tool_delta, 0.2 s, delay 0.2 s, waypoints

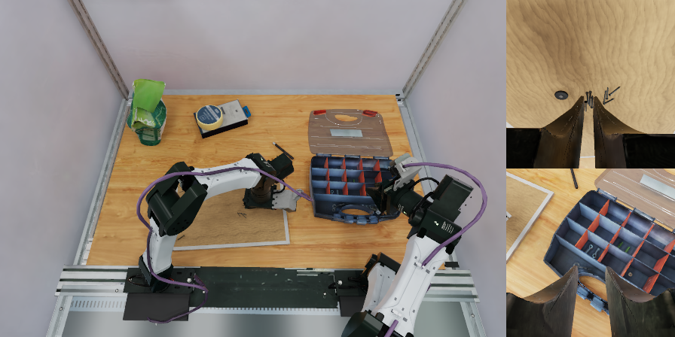R 310 744 359, -46 40 80, 87 -1 50, 30. L -24 928 387, 2 100 -1, -14 -1 -99, 8. Camera 969, -2 87 49, 100 2 0

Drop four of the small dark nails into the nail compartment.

R500501500500501500501 L495499481501499500495
